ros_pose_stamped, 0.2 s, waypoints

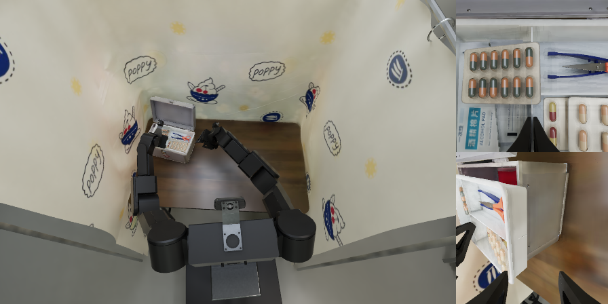R 561 122 173, 17 70 -70, -23 -66 -71, 44. L 602 328 158, 48 -18 -86, -35 -94 0, 2. Camera -112 20 1296, 48 -3 -88, -7 -100 0
right_pose: {position: {x: 0.5608, y: 0.1224, z: 0.1729}, orientation: {x: -0.911, y: 0.141, z: -0.031, w: 0.387}}
right_gripper: {position: 0.0438}
left_pose: {position: {x: 0.6019, y: 0.3281, z: 0.1581}, orientation: {x: 0.949, y: -0.169, z: 0.261, w: 0.049}}
left_gripper: {position: 0.0019}

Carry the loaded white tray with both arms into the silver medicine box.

right_pose: {position: {x: 0.5609, y: 0.1224, z: 0.1728}, orientation: {x: -0.911, y: 0.141, z: -0.031, w: 0.387}}
right_gripper: {position: 0.0447}
left_pose: {position: {x: 0.6069, y: 0.3380, z: 0.1576}, orientation: {x: 0.950, y: -0.166, z: 0.259, w: 0.045}}
left_gripper: {position: 0.0000}
